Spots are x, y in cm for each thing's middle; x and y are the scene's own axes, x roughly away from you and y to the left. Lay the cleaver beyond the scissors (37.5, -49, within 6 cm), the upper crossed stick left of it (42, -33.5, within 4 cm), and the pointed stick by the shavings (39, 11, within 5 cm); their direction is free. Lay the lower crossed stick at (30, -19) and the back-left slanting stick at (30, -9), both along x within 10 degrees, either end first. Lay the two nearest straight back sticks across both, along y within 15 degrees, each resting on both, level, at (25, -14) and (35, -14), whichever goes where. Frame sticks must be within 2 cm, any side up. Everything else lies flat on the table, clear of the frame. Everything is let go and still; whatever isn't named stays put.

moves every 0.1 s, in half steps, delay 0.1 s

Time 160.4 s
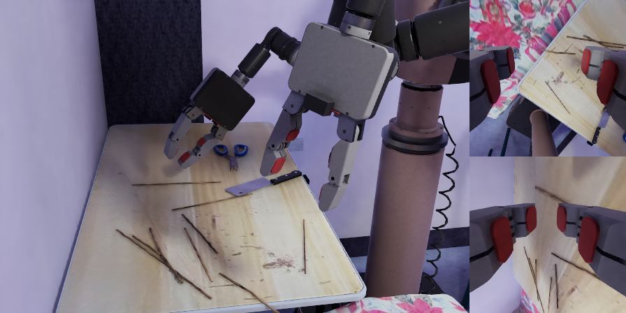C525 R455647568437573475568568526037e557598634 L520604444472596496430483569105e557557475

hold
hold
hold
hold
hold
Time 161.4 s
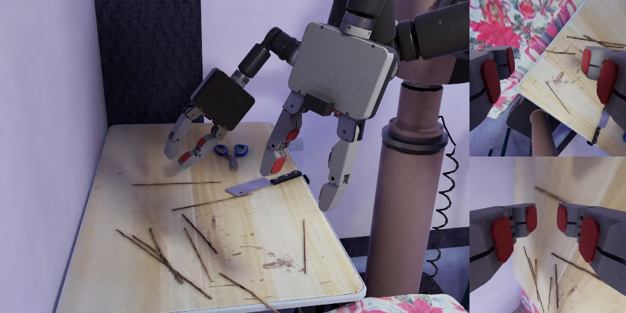C525 R455647568437573475569568526037e557598634 L520604444472596496430483569105e557557475

hold
hold
hold
hold
hold
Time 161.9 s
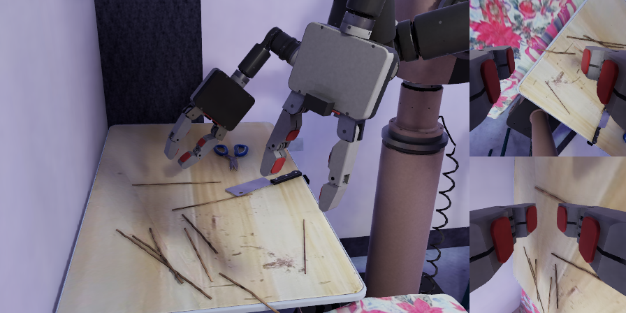C525 R455647568437573475569568526035e557598634 L520604444472596496430483569105e557557475

hold
hold
hold
hold
hold
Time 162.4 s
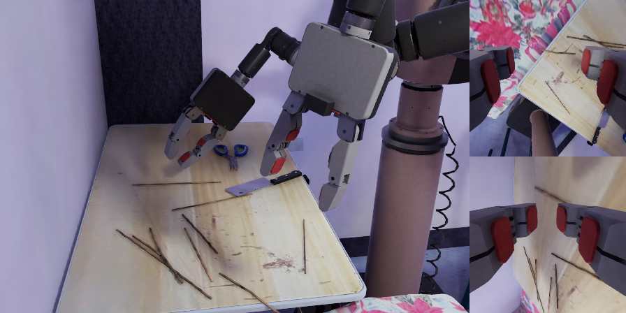C525 R455647568437573475569568526036e557598634 L520604444472596496430483569105e557557475

hold
hold
hold
hold
hold
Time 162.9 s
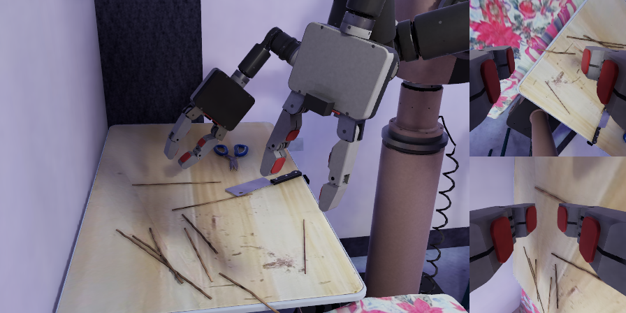C525 R455647568437573475569568526035e557598634 L520604444472596496430483569105e557557475

hold
hold
hold
hold
hold
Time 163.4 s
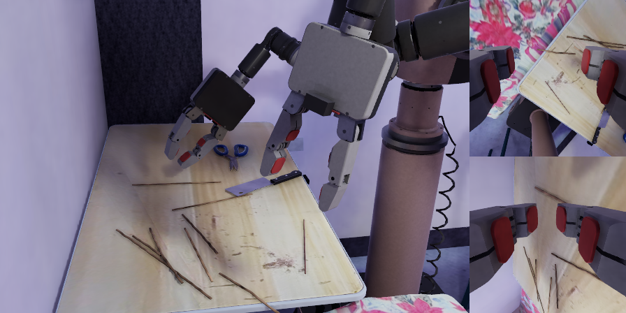C525 R455647568437573475569568526035e557598634 L520604444472596496430483569105e557557475

hold
hold
hold
hold
hold
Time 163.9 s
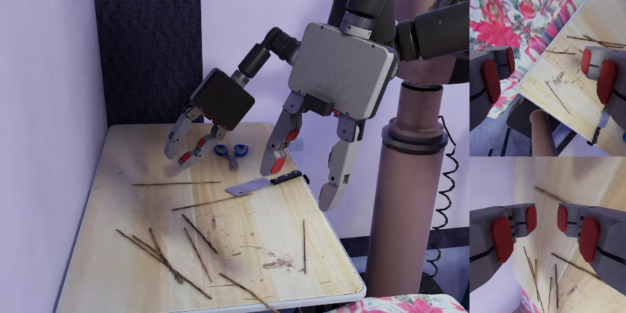C525 R455647568437573475569568526036e557598634 L520604444472596496430483569105e557557475

hold
hold
hold
hold
hold
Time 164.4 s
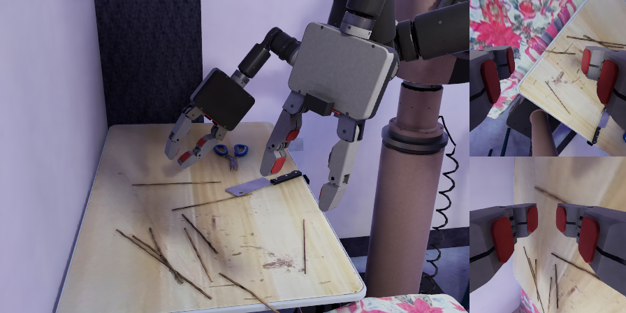C525 R455647568437573475569568526035e557598634 L520604444472596496430483569105e557557475

hold
hold
hold
hold
hold
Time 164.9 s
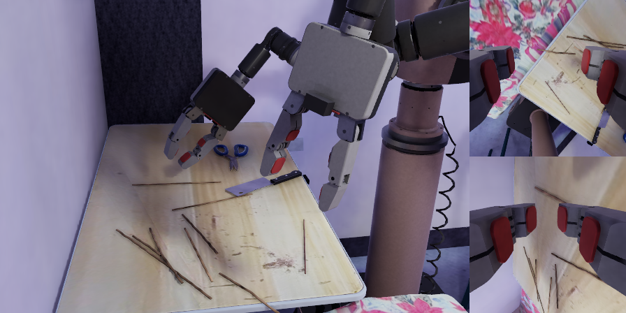C525 R455647568437573475569568526036e557598634 L520604444472596496430483569105e557557475

hold
hold
hold
hold
hold
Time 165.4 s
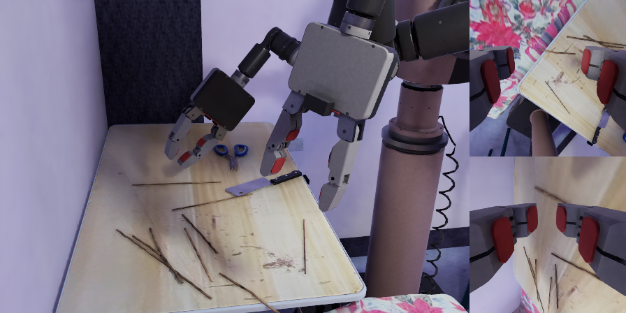C525 R455647568437573475569568526035e557598634 L520604444472596496430483569105e557557475

hold
hold
hold
hold
hold
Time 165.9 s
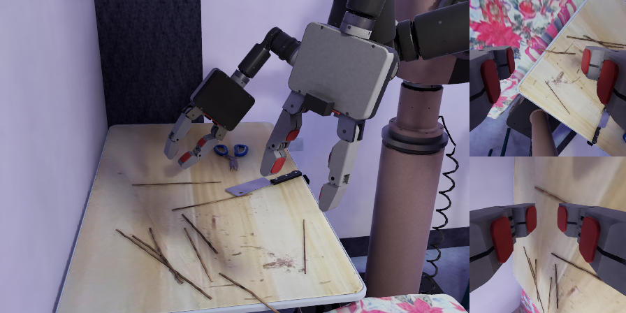C525 R455647568437573475569568526037e557598634 L520604444472596496430483569105e557557475

hold
hold
hold
hold
hold
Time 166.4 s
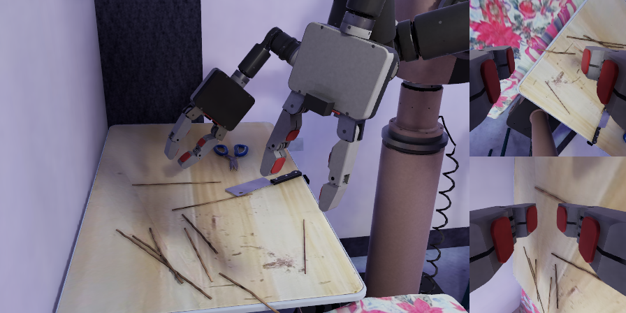C525 R455647568437573475569568526034e557598634 L520604444472596496430483569105e557557475

hold
hold
hold
hold
hold
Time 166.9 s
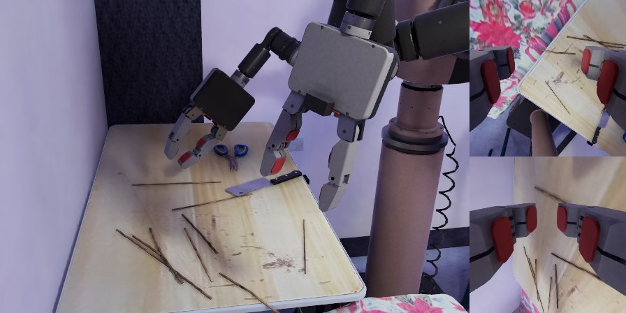C525 R455647568437573475569568526036e557598634 L520604444472596496430483569105e557557475

hold
hold
hold
hold
hold
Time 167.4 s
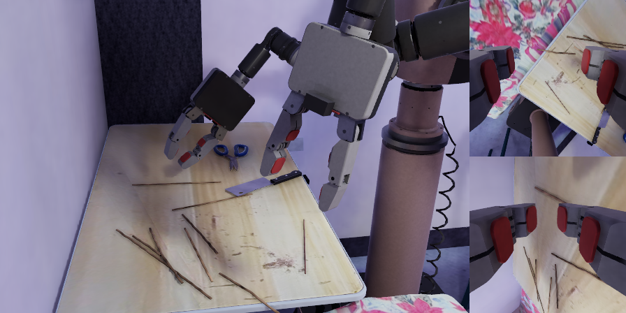C525 R455647568437573475569568526035e557598634 L520604444472596496430483569105e557557475

hold
hold
hold
hold
hold
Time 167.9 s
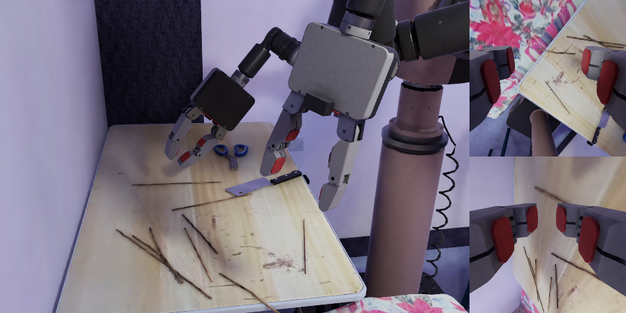C525 R455647568437573475569568526035e557598634 L520604444472596496430483569105e557557475

hold
hold
hold
hold
hold
